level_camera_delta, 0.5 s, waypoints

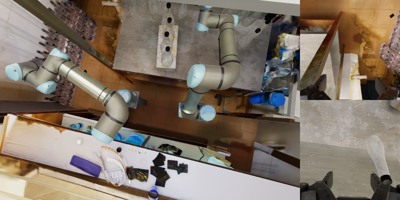R 263 1019 757, 3 82 57, -100 0 6, 70. L -648 854 311, 11 87 48, -98 0 22, 88. Camera 1282, -10 99 6, 100 10 0

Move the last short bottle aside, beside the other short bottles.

R415502550500492500501
